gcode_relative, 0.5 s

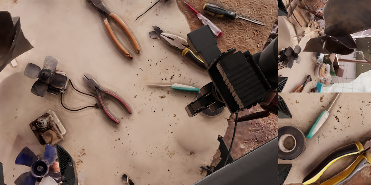R 218 -161 21, 0 1 -100, 7 -100 -1, 87. L 267 230 178, 95 -13 -27, -14 -99 -3, 108. Camera 169 47 811, 17 -7 -98, -39 -92 0

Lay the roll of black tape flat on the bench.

T1 G91 G1 X0.2 Y-0.2 Z-5.3 A0.0 B-0.6 C-0.2 S49.6
